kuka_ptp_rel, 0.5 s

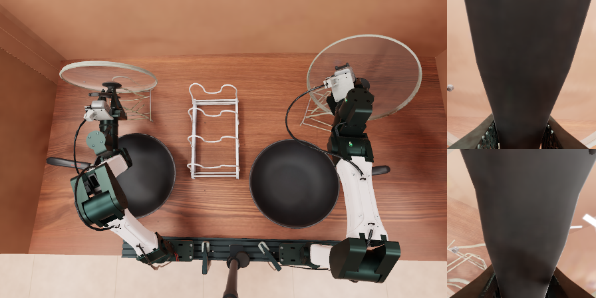R joints -3 94 76 -5 17 -37, 505 -329 297, 86 -34 -38, -2 -77 64, 34. L joints 26 125 58 76 24 -4, 519 432 203, 99 4 15, 4 -100 0, 34. Camera 151 0 1019, 22 5 -98, 2 -100 -5

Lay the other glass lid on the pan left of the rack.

R: PTP_REL {A1 1.27, A2 9.79, A3 36.46, A4 -38.32, A5 -0.96, A6 3.68}
R: GRIP(0.0)
L: PTP_REL {A1 0.34, A2 -5.95, A3 -1.46, A4 -5.83, A5 0.53, A6 -0.59}
L: GRIP(0.0)
